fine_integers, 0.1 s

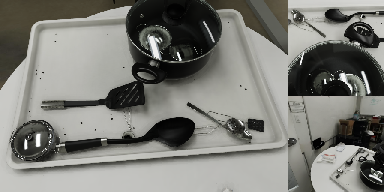R 472 76 166, 58 -3 -82, 2 -100 5, 42. Camera 901 0 539, -45 0 -89, 0 100 -1
47190,7573,16604,29552,458,9391,4211

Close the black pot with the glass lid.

48720,11838,16766,29823,627,10219,0
